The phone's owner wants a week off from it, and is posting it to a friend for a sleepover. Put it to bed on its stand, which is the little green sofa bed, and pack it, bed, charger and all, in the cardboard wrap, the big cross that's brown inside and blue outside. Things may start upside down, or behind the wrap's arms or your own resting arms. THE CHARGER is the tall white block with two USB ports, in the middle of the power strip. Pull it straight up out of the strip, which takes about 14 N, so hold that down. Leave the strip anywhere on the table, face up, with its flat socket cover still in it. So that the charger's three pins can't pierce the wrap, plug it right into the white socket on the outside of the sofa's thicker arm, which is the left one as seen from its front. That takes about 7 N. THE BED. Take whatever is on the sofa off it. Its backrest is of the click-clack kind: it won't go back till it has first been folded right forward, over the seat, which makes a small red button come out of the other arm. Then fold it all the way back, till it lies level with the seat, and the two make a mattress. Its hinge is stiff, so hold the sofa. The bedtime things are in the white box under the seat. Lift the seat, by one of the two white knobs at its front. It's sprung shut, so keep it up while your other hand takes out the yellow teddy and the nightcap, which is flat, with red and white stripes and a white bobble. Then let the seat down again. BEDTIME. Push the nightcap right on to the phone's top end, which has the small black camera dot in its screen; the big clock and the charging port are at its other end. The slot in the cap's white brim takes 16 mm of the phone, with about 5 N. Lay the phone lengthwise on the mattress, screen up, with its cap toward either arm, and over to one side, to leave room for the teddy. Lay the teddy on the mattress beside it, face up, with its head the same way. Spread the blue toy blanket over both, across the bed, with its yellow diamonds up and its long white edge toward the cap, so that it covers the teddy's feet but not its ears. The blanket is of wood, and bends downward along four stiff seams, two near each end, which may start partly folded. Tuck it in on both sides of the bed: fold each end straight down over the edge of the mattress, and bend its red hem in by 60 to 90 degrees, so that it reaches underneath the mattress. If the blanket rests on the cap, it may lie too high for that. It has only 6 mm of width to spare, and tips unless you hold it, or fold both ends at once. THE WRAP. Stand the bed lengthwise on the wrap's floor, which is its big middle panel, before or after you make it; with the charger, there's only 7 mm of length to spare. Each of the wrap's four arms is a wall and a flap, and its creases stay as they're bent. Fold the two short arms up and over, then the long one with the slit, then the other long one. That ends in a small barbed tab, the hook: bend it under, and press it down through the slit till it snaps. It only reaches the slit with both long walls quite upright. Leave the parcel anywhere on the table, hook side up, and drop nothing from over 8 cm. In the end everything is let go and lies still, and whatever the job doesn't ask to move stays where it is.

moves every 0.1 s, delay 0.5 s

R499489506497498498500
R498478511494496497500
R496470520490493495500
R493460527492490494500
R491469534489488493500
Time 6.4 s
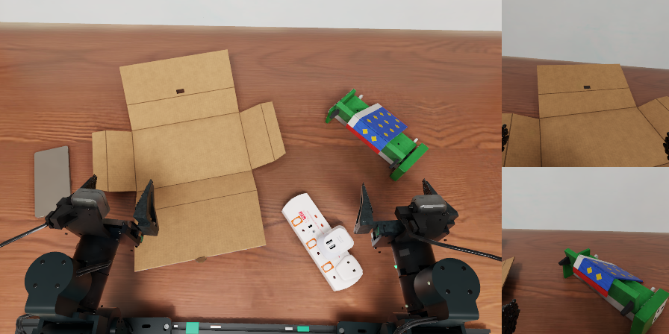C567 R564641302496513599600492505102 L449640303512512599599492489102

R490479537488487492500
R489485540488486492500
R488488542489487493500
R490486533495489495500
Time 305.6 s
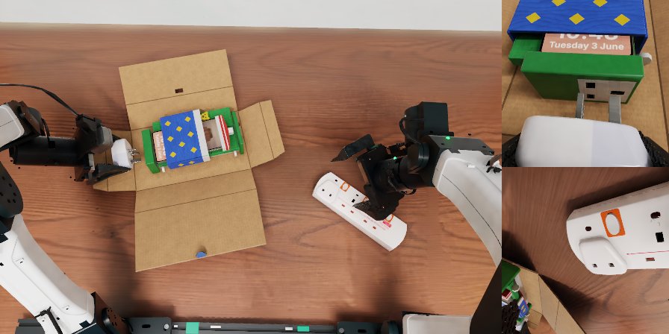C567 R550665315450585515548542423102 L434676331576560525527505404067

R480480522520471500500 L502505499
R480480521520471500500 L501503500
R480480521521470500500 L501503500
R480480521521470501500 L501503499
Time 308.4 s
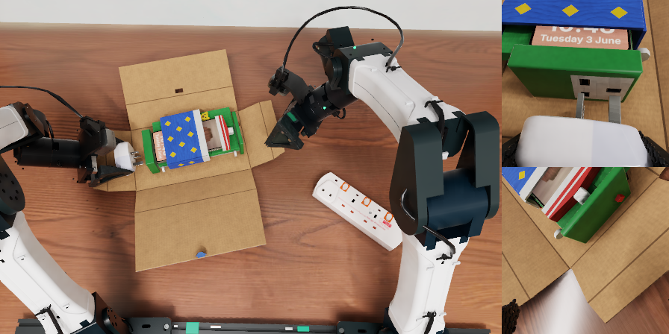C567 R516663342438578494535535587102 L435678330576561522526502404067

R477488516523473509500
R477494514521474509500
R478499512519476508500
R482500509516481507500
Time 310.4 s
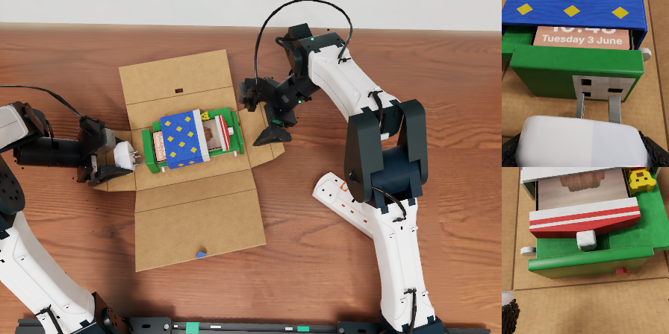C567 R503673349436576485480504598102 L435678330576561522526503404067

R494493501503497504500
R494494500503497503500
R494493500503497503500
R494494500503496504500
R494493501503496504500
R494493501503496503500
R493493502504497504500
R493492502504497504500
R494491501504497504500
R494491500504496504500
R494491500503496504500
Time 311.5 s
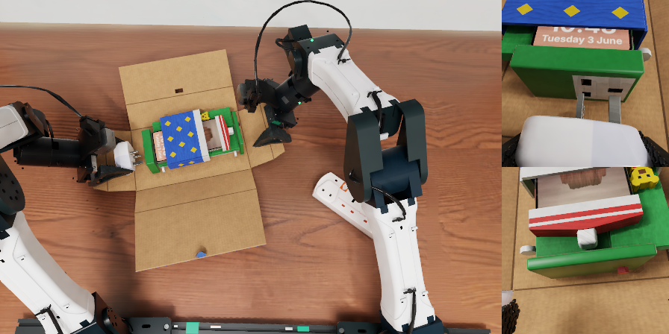C567 R503673349436576484480504598102 L435678330576561522526503404067

R493490501504496504500
R493490502504497504500
R493490502504497504500
R494490501504497504500
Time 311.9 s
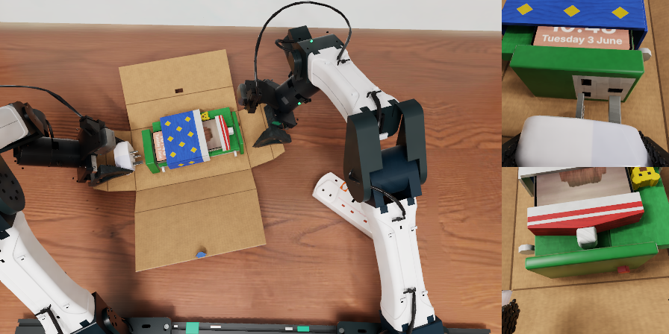C567 R503674349436576484480504598102 L435678330576561522526503404067

R494490501504496504500
R494490501504496504500
R490490499503496504500 L501502499
R486491498503496505500 L502503499
R484494497503496504500 L503504499
R484498496502496503500 L504505497498500500490
R485501496502497503500 L505506496
R486503497501498502500 L505507496
R490502497 L504506495497500499490
R490501499 L504506494497500499490
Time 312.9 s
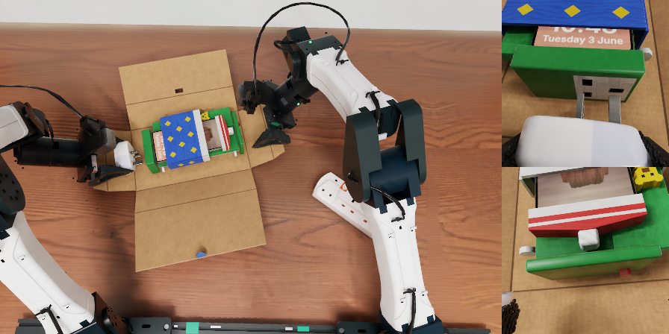C567 R502674349436576484479503598102 L435678331576561523526504404067

R491503499 L504506494
R491505499 L505505494
R491506498 L504505494497499499490
R491506498 L504505493497499499490
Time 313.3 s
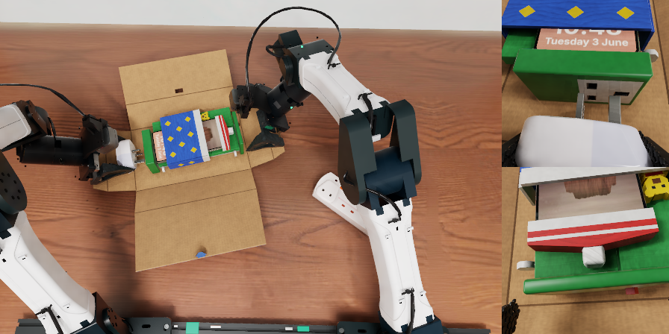C567 R499676347437575483478503597102 L436678331576561523526504403067

R492505498 L504505492497499499490
R493502499 L504504492497500499490
R495499499 L504504492497500499490
R495498500 L503503493
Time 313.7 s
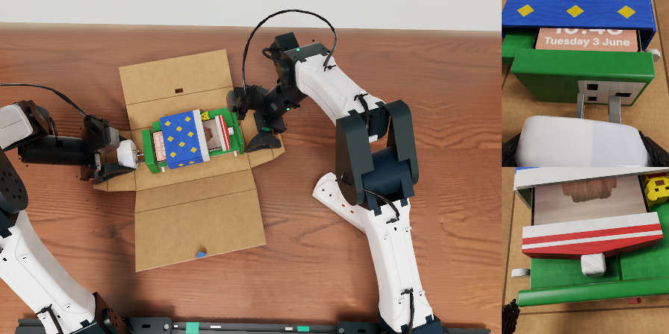C567 R497677347436575484478503598102 L436679332575562523525505403067

R495498500 L503503493
R495497500 L503504493
R495497500 L503503493
R495497500 L503503493
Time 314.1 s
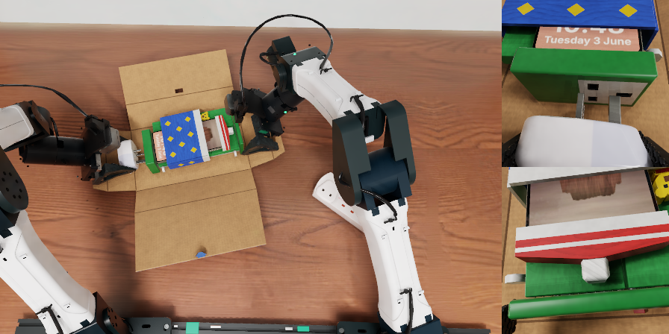C567 R497679347436575483478503598102 L436679332575562523526504403067

R495497500 L503504493
R495497500 L503504493
R495497500 L503503493
R495497501 L503503493
R495497501 L503504493
R495496501 L503504493
R496497501 L503503493
R496497501 L503503493
R496497501 L503504493
R496496501 L503504493
R496497501 L503503493
R496497501 L503503493
R496497501 L503503493
R496497501 L503503493
R496497501 L503504493
R496497501 L503504493
R496497501 L503503493
R496497501 L503503493
R497497501 L503504493
R497497501 L503504493
R498496502 L503503493
R498496502 L503503493
R498496502 L503503493
R498496502501500501460 L504505491497500499490
R498496502501500501460 L505506488496499498490
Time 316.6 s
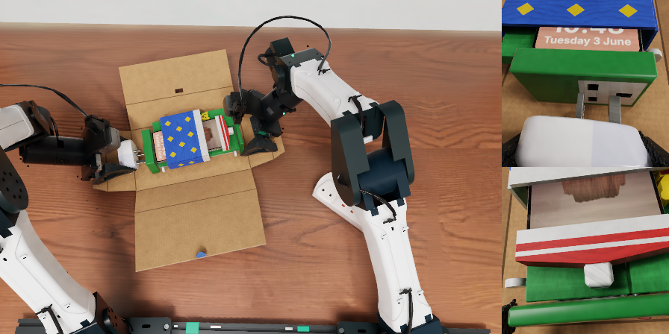C567 R496680347436575483478503597102 L436679332575562523526504403067

R499496501501500501460 L505507488495499498490
R499496501501500501460 L504505489496499498490
R499496500500500501460 L503504492497500499490
R499496500 L502502494
R499496501 L501501497499500500490
R498496501 L501501498
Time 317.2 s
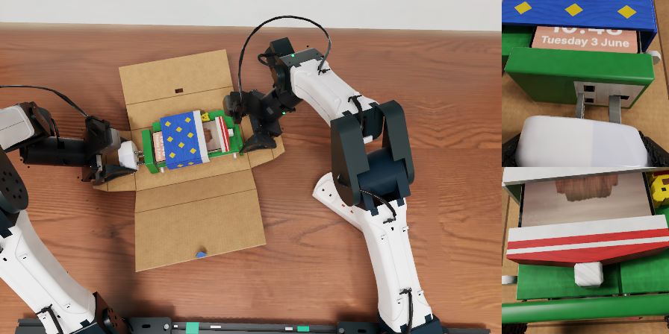C567 R496680347436575483478503597087 L437680331576561522526503403067

R499496501 L501501498
R499496501 L501501498
R499496501 L500501498
R499496501 L500501498
R499496501 L500501498
R499496501 L500501498
R499496501 L500501498
R499496501 L500501498
R498496501 L501501498
R498496501
R499496501
R499496501
R499496501
R498496501 L501500498
R498496501
R498496501
R499496501
R499496501
R499496501
R498496501
R498496501
R499496501
R499496501
R498496501
R498496501
R498496501 L500499502501501500490
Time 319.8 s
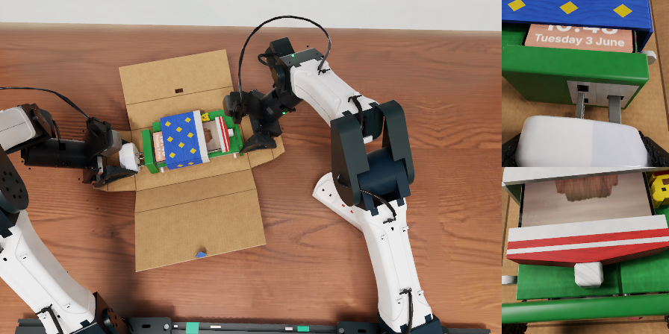C567 R496680347436575483478503597087 L437680330576561522526502403067

R499496501 L500497504502502501490
R499496501 L502499503501502500490
R498496501 L503500502500502500490
R498496501 L502500502
R498496501 L502500502
R498496501 L502500502
R498496501 L502500502
R498496501 L502500502
R499497501 L502500502
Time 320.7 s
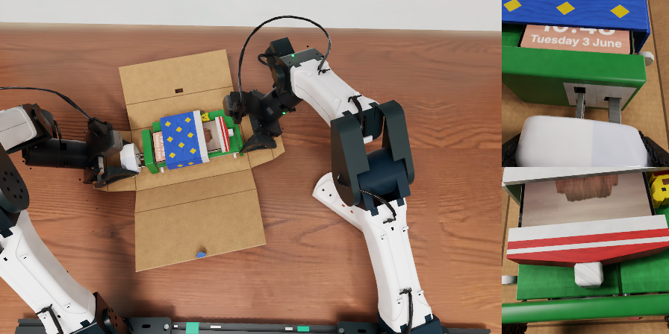C567 R496680347436575483478503597087 L437680330576562521526501403067

R499497501 L502500502
R499497501 L501500502
R499497501
R499497501
R499497501
R499497501
R499497501
R499497501
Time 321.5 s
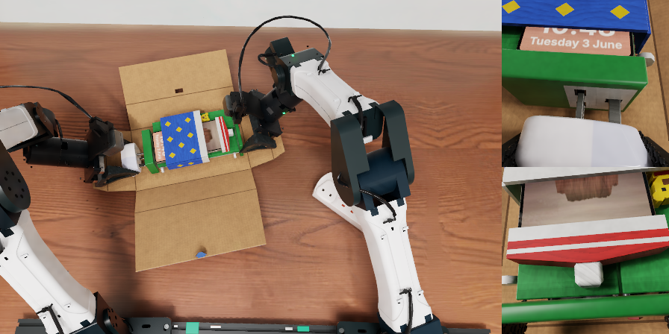C567 R496680347436575483478503597087 L438680330576562520524502403067

R499497501
R499497501
R499497501
R499497501
R499497501
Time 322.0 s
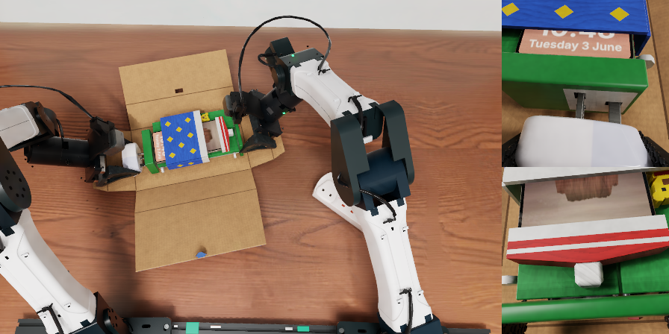C567 R496680347436575483478503597087 L438680330576562520524501403067

R499497501
R499497501
R499497501
R499497501
R499497501
R499497501
R499497501
R498499499 L503499500500500499490
R498501498 L506498499500499498490
R497503496499499500490 L508497499
R497506495 L510496498500499497490
R496507494498499500490 L511495497500499497490
R496508494 L511494498
R493507492497498500490 L514492498500500497490
R490505490497498501490 L516490498501500496490
R486504488497497503490 L521489499501501495490
R483503486497496503490 L524488499501501495490
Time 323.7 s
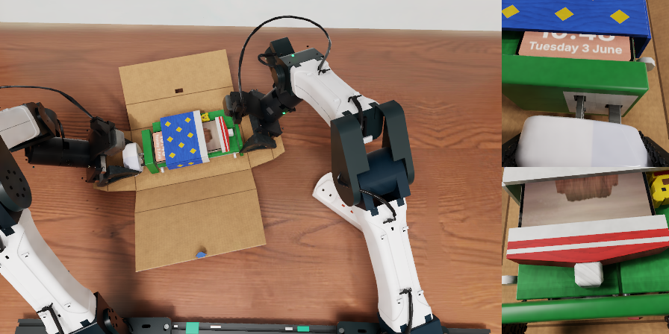C567 R496680347436575483478503597087 L439680331577560520524501403067

R481502484496496504490 L523487499501501495490
R479501483496495505490 L520488498501501495490
R477500482496495505490 L522487499501502494490
R475499481496495506490 L524487500501502494490
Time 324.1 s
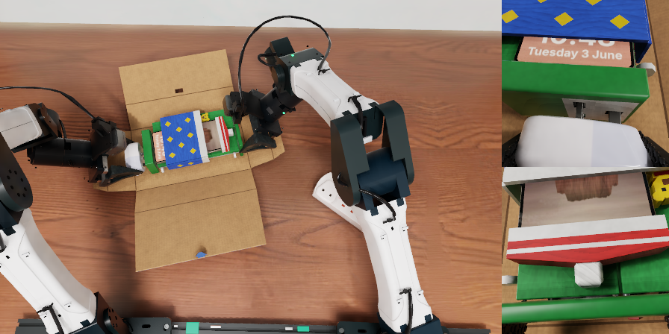C567 R496680347436575483477503597087 L440680331578559521524502403067

R473499480496494506490 L526488501501503493490
R471498478495494507490 L527490502501503493490
R471498479496494507490 L527489502501503493490
R472498479496494507490 L527489502501503493490
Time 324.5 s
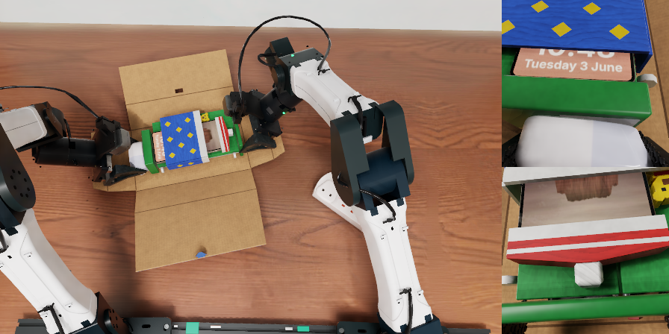C567 R496680347436575483477503597087 L442680331578559520524502403067

R472498478495494507490 L527489502501504493490
R472498478495494507490 L527489502502504493490
R472498479495494507490 L527489502502504493490
R471498479496494507490 L527489502502504493490
R471498479496494507490 L527489502502504493490
R472498478495494507490 L527489502502504493490
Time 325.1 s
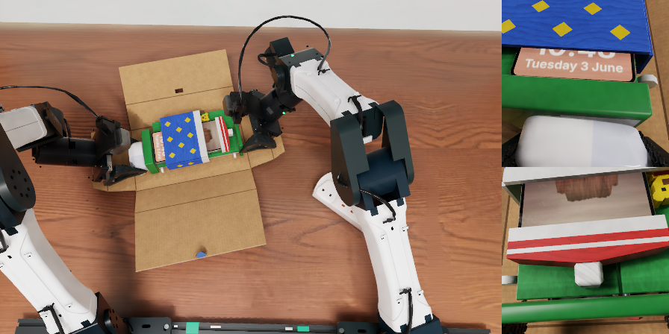C567 R496680347436575483477503597087 L442680331578559520524501403067

R472498478495494507490 L527489502502504493490
R472498479495494507490 L527489502502504493490
R471498479496494507490 L527489502502504493490
R472498479496494507490 L527490502502503493490
R477491485498495506490 L523484505503502494490
R482485492500497506490 L519480507504502494490
R485478497502498506490 L514478508505501495490
R487472502504498506490 L510477511507501497490
R489471504505499505490 L507477511507501497490
R491470505505499505490 L505477511507500497490
R492471505504499505490 L503478509506500497490
R494471505505500505490 L502478508506499497490
R494477502504500505490 L504481505506499497490
R495483497502500505490 L505484501505499497490
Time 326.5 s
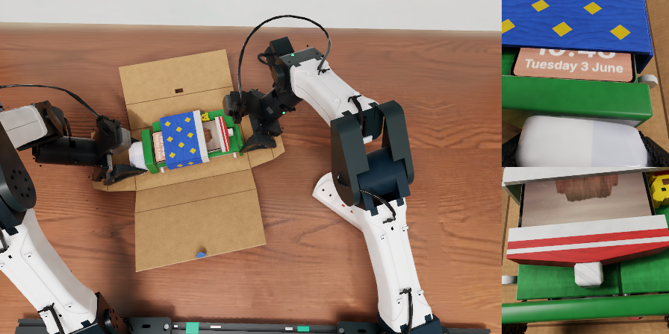C567 R496679347437576484477502597087 L442680332578560520524501403067

R495483495502500505490 L506485498504500496490
R495482492502500505490 L507486494503500496490
R495479492502500504490 L508484495503500495490
R495476492503500504490 L508482496504499494490
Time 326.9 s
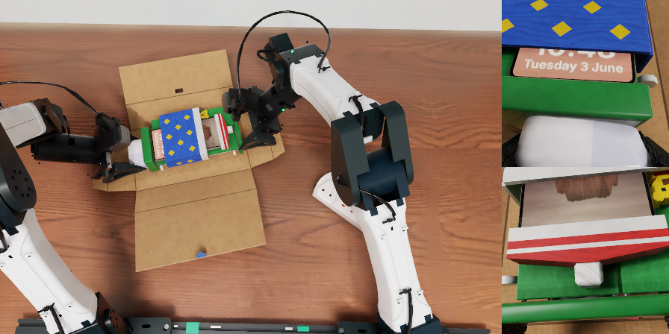C567 R496678348437576484477502597087 L442679332578559520524501403067

R495476493503500504490 L507482497504499494490
R494476493503500504490 L508482497504499494490
R495483494502500502490 L508487497503499495490
R496491493501499501490 L508492496502499495490
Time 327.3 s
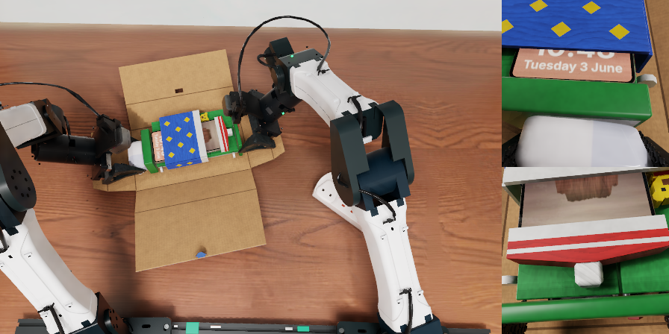C567 R496680346436575483478503597087 L442680331577561519523501403067

R497496493500499501490 L507495495501499496490
R498501492499499500490 L506499494500499496490
R498502492 L506501494499499497490
R499504492499500499490 L506502493499499497490
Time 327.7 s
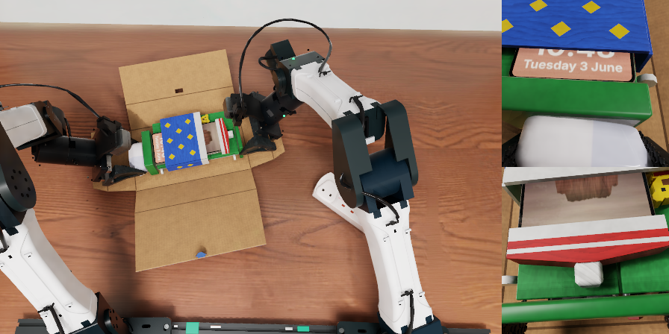C567 R496680345436575484479503598087 L442680331578560518522501402067

R492501489499498501490 L512499494499500495490
R487498485498497503490 L518497494499501494490
R483496483498496504490 L521496494499502493490
R479495482498495505490 L524494494499502491490
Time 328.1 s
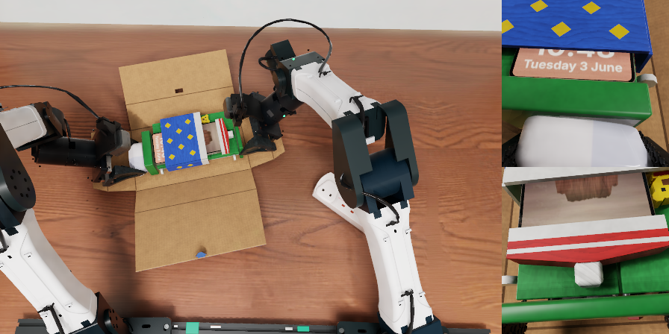C567 R496680345436575484479503598087 L442680331578560519522502403067

R477493481498495506490 L526493494499502491490
R475492480498494506490 L528493494499503490490
R475494478497494506490 L525492495500503491490
R475496477496494506490 L523492496500502492490
R481497481497496505490 L520493496500502493490
R485498484498497504490 L517495495500501494490
R489498486498497503490 L515495495500501494490
R492499488498498502490 L514496495499501495490
R491499489 L514496495499501495490
R494500489499498501490 L511496496500501496490
R496502490499499500490 L509497496500500497490
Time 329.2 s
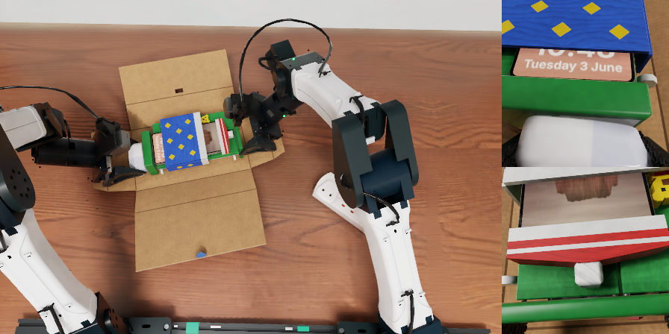C567 R496680345435575484479503598087 L442680331578559519523502403067

R498503491499499499490 L506497497
R499503491 L506498496500500498490
R498504491 L505499496
R498506491 L503500495499500499490
R498506491 L503500495
R498506491 L503500495
R498505491 L503500495
R498506491 L503500495
R498506491 L503500495
R498505491 L503500495
R498505491 L503500495
R498505491 L503500495
R498506491 L503500495
R498506491 L503500496
R499505491 L503500496
R498505491 L503500496
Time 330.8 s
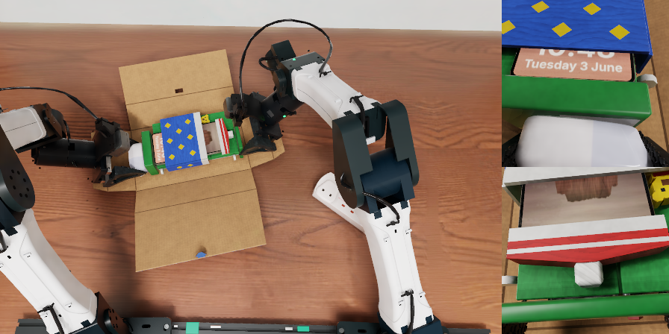C567 R496680345435575484479502598087 L442680330579559520523502403067

R499493496501500501490 L503494498501500500490
R500480502503501503490 L503488501503499499490
R499476503504501504490 L504485502504499497490
R497472505505500505490 L505483504504499496490
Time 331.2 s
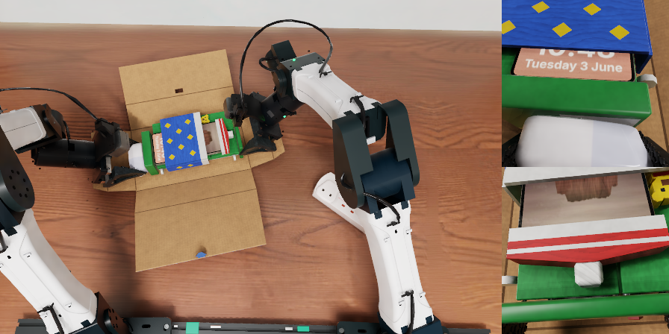C567 R496680345435574484479502598087 L442680330579558520523502403067

R496470505505500506490 L505481504505499496490
R496467507506500507490 L506479505505499495490
R497469505505500506490 L506480505505499495490
R497472502504501506490 L506480505506499496490
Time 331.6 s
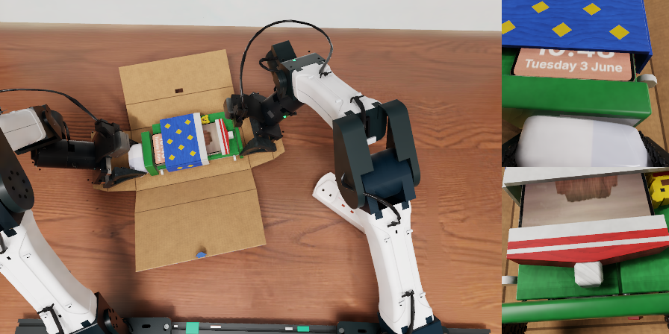C567 R496680345435574484478502598087 L442680330579558521523503403067

R497472502504501506490 L506480505506499496490
R497472502504501506490 L506480505505499496490
R497472503504501506490 L505480506506499495490
R497472503504501506490 L505480506506499495490
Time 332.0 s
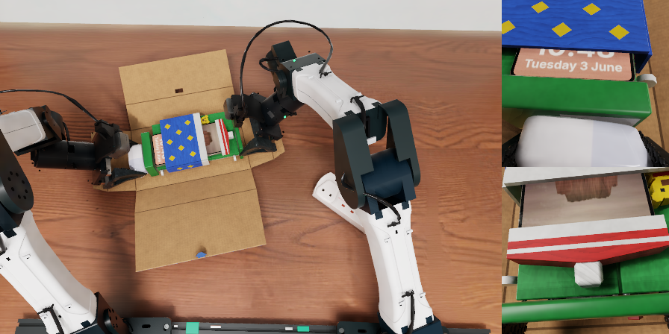C567 R496680345435574484478501598087 L442680330579558521524503403067

R495480499502500505490 L506484504504499496490
R493488495500500503490 L507487503503500496490
R493489495499500503490 L508487503503500496490
R498488500501501503490 L505490503502499497490
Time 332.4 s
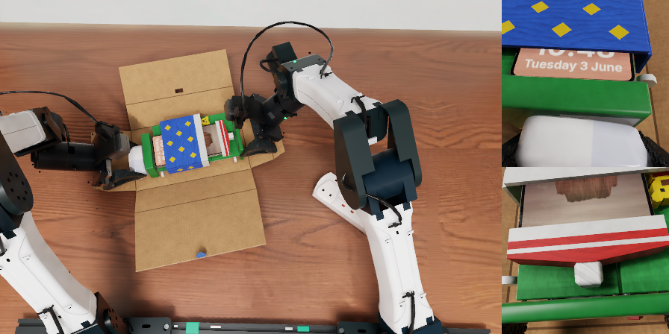C567 R496680344435574484478501597087 L442680329579558521524503403067

R502489504502502502490 L502492503502499498490
R502489504502502502490 L502492503502499498490
R502493502501501501490 L502495502
R502496501 L501497501501499498490
R502499501500501500490 L501498501500499499490
R503500500 L501499500
R502502498 L501500500
R501504496499501499490 L501500499499500500490
R500506495498501499490 L502500499
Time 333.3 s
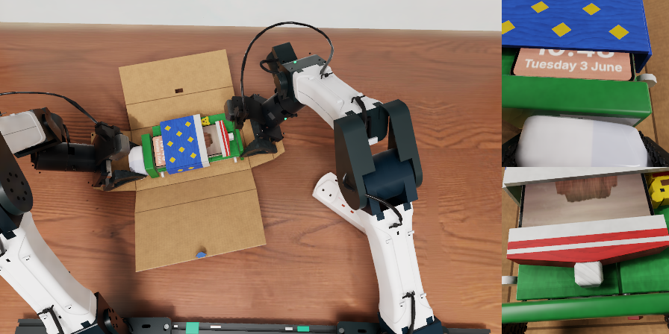C567 R496680344435574484478501597087 L442680329579558521524503403067

R501506495
R501506495
R501506495
R501506495
R501506495
R501506495
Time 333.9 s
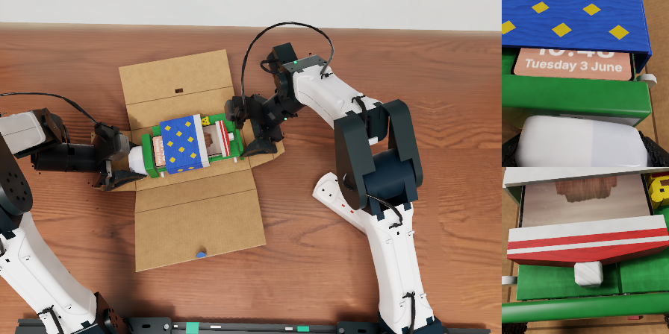C567 R496680344434574484478501598087 L442680329579558521524503403067

R501506495
R501506495
R503496505501502500516 L498500501500500501516
R506487515504503502516 L494501502501499502516
R505494508502502500514 L496501501501500502514
R503501500500501499500 L495500503501500502500
R509480505503502499500 L485483508504499504500
R516458513506503499500 L476467512507499506500
R520449512506503499500 L469457513509499507500
R522441516509503499500 L464451516512498508500
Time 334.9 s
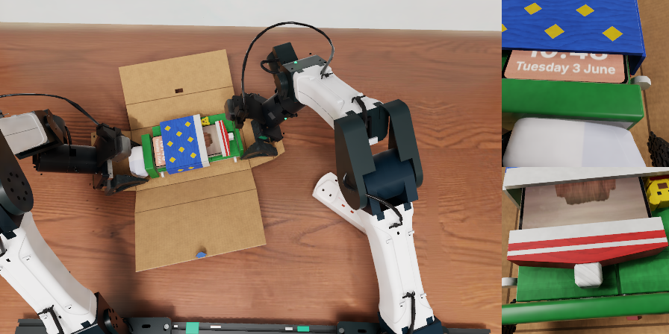C567 R496679345434573485478501598102 L443681327579558520523501403082

R529431517509507501500 L457445514511495509500
R534426515507510504500 L453440511509492509500
R541445516506512505460 L445457512508490510460
R545465517505514505460 L441478512507489510460
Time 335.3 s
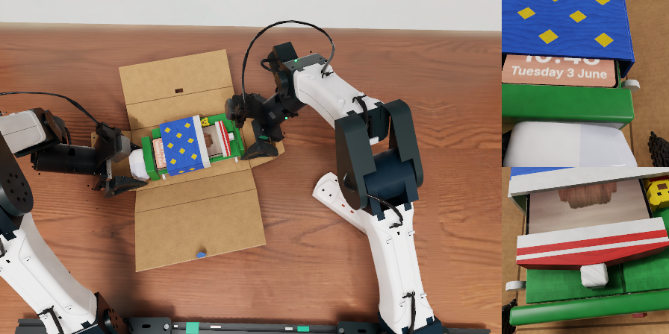C567 R497675344434573483479504598102 L443675325580558516523495403083

R546486512501514504460 L442495508504490508460
R539510507498512503460 L451513505502491507460
R532524506498510502460 L457528505501492506469
R528529504498509502468 L462538503500493505492
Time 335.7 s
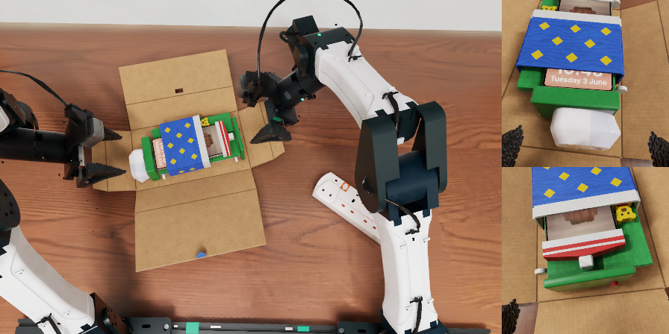C567 R505658348430571491486499599082 L433659327576560523530498405061

R523522502497507501482 L470532500499494503500
R520525500496507500500 L475531498498494502500
R517530501496506500500 L478528499499495502500
R516536497494505499500 L479528499499495502500
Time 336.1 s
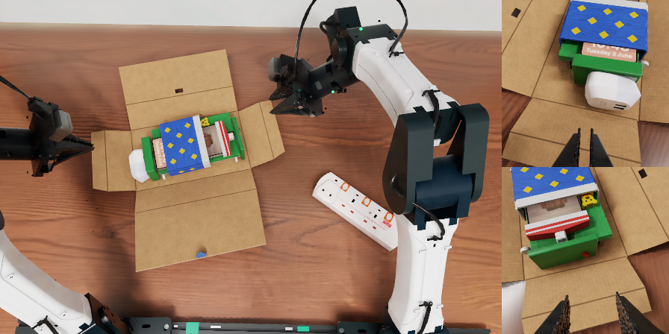C567 R516659352425567501499496600018 L420661328570564531538502408000

R516536497493505499500 L480526499499495502500
R515534497493505499500 L482521499499495502500
R514527497494504498500 L483515499500496501500
R512523496495504498500 L485513499500497501500
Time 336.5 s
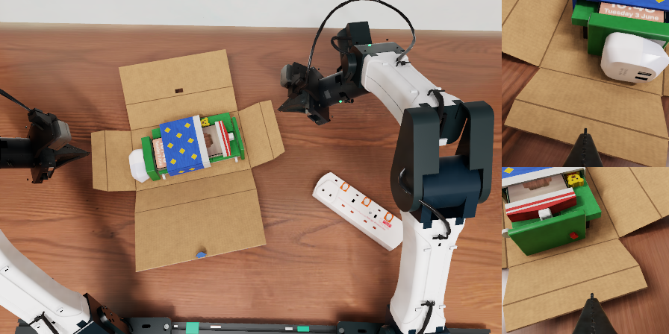C567 R520665354423564506503495600000 L415670328568566532542502409000

R511522496496503497500 L486514500501497501500
R510523495495503497500 L487514501501498501500
R510524495495503497500 L487514500
R510525495495502497500 L487513501
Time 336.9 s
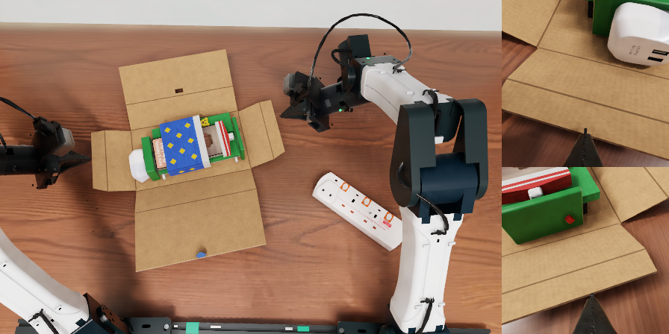C567 R521672354423563506505497600000 L414676328567566533543500410000

R510525494495502497500 L487512501502498502500
R509522495496502497500 L488512501502498501500
R509518496497502497500 L488510501
R509516496497502497500 L488508501
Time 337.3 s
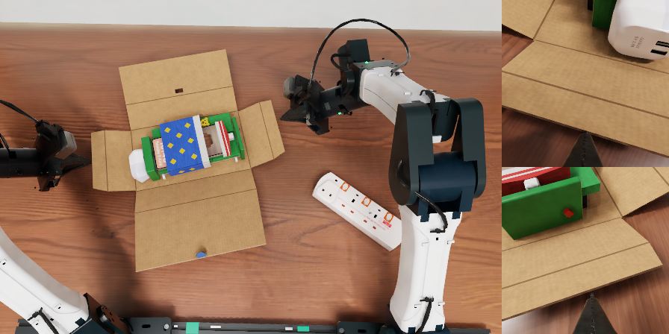C567 R521674354423563506505497600000 L414679327568566532544499410000

R509516495496502497500 L488506502502498501500
R509516495496502497500 L488505502502498502500
R509516495496502497500 L487505502502498502500
R509515495496502497500 L488505501502498501500
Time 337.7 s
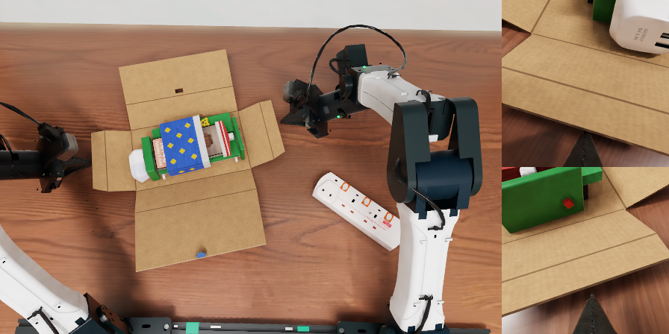C567 R521677354423563506505498600000 L414681327568566532544499410000

R509515495496502497500 L488504502502498501500
R509515495496502497500 L487504502502498502500
R509515495496502497500 L487505502502498502500
R509515495496502497500 L487505502502498502500
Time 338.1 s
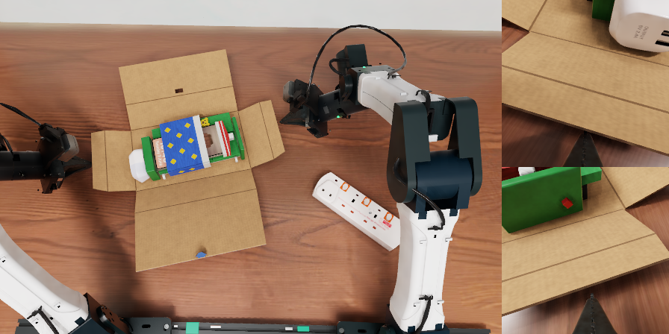C567 R521677354423563506505498600000 L414681327568566532544499410000

R509513496497502497500 L487504502502498501500
R508509498498502497500 L488504502502498501500
R506504500 L487505502502498502500
R504502501 L487505502502498502500
R504502501 L487504502502498502500
R504502501 L487504502502498501500
